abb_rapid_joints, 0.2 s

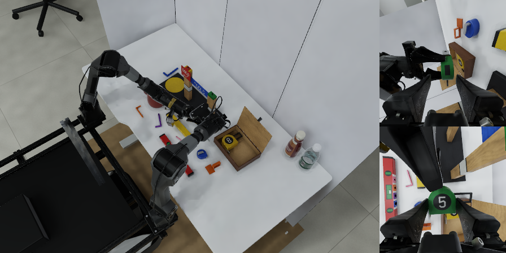R joints 18 93 -69 20 53 -85, 339 -150 123, 23 36 -90, 97 -3 24, 60. L joints -40 112 -58 40 -49 85, 327 -98 126, 35 -93 -13, 26 24 -94, 55. Camera -151 -672 1291, 31 42 -85, 81 -59 0
T_ROB_R: MoveAbsJ [17.8,93.3,-69.3,20.5,53.3,-85.4], vmax, fine, tool0;
T_ROB_R: g_MoveTo 60.2;
T_ROB_L: MoveAbsJ [-39.9,112.1,-58.1,40.4,-49.0,85.5], vmax, fine, tool0;
T_ROB_L: g_MoveTo 55.0;

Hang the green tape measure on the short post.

T_ROB_R: MoveAbsJ [17.7,92.6,-69.5,20.8,53.4,-85.4], vmax, fine, tool0;
T_ROB_R: g_MoveTo 19.1;
T_ROB_L: g_MoveTo 54.4;
